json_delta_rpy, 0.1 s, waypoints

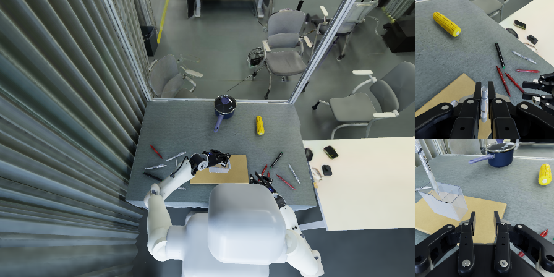R 353 -192 154, 82 42 -40, 40 -91 -12, 33. L 419 -36 274, 39 -74 -55, -73 -61 30, 10. Camera 2 47 1259, 47 3 -88, 3 -100 -2

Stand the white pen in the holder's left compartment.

{"right": {"position": {"x": 8.7, "y": -23.0, "z": -27.1}, "rotation": {"roll": -1.6, "pitch": 9.1, "yaw": -12.8}, "grip": 0.39}, "left": {"position": {"x": 24.9, "y": 54.7, "z": 12.0}, "rotation": {"roll": 6.9, "pitch": -5.3, "yaw": -0.6}, "grip": 0.00}}
